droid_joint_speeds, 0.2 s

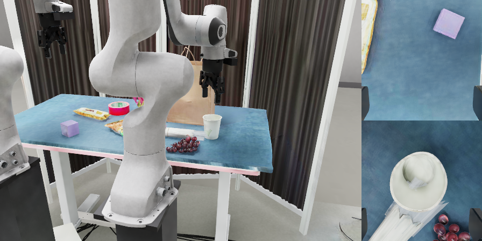R joints 9 -10 -23 -150 -6 140 -6, 410 -353 162, -2 1 -100, -75 -66 1, 85. L joints 1 -41 1 -153 -1 113 45, 334 256 314, 2 -2 -100, -100 -4 -2, 85. Camera -652 -537 504, 89 26 -37, 28 -96 0

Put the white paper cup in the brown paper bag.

[0.01, 0.11, -0.03, -0.01, 0.06, 0.11, -0.06, 0.00, 0.00, 0.00, 0.00, 0.00, 0.00, 0.00, 0.00, 0.00]
